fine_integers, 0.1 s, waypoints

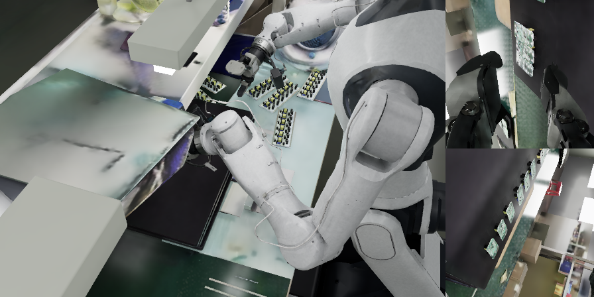R 420 -180 182, 29 88 -38, 12 36 93, 119. L 521 142 168, 83 -4 -56, -56 0 -83, 30. Camera 90 878 1044, 23 -66 -72, -94 -33 0
41955,-17973,18201,3893,24396,16436,11936,52076,14157,16805,-16209,16640,-9015,2977

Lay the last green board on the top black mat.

41969,-17999,18220,3992,24404,16377,12014,52154,14344,17019,-16131,16667,-9159,3006
